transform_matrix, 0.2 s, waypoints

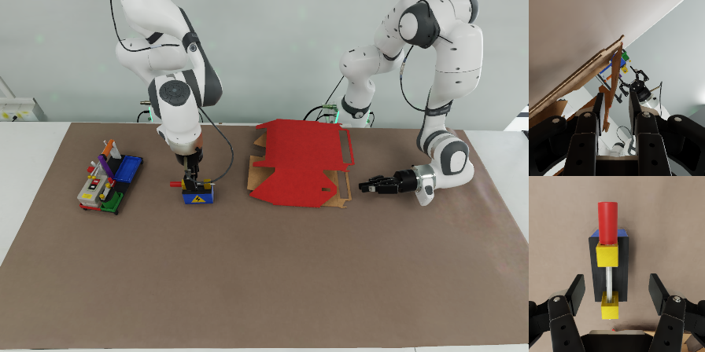R 479 -223 93, -1 -1 -100, -100 -2 1, 72. L 476 328 51, 9 -99 -14, 78 -2 62, 26. Camera 1059 -56 891, -60 5 -80, 3 100 4
right matrix: 0.021 -1.000 -0.011 0.479 -1.000 -0.021 -0.005 -0.223 0.005 0.011 -1.000 0.093; gripper: 0.072
left matrix: 0.616 0.782 0.092 0.476 0.166 -0.015 -0.986 0.328 -0.770 0.622 -0.139 0.051; gripper: 0.026

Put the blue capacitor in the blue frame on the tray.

right matrix: 0.021 -1.000 0.001 0.487 -1.000 -0.021 -0.002 -0.219 0.002 -0.001 -1.000 0.069
left matrix: 0.617 0.782 0.091 0.476 0.164 -0.015 -0.986 0.328 -0.770 0.624 -0.137 0.051; gripper: 0.027
